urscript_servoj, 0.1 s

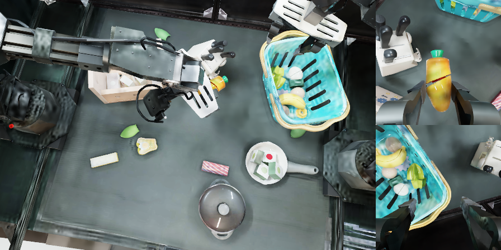R joints -41 -3 11 3 73 63, 229 -175 206, 8 13 -99, 23 96 14, 62. L joints 7 14 0 15 60 142, 107 -13 161, 26 -25 -93, -78 -62 -5, 35. Camera -128 -4 720, 24 4 -97, 17 -99 0
servoj([-0.7213, -0.0550, 0.1947, 0.0492, 1.2693, 1.0913]) # right
rq_move(3) # right
servoj([0.1193, 0.2443, -0.0009, 0.2670, 1.0486, 2.4830]) # left
rq_move(112) # left

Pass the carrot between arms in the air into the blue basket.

servoj([-0.5778, 0.1236, -0.1346, 0.0658, 1.5149, 1.2470]) # right
rq_move(0) # right
servoj([0.0473, 0.3169, -0.1889, 0.4225, 1.2457, 2.1122]) # left
rq_move(255) # left
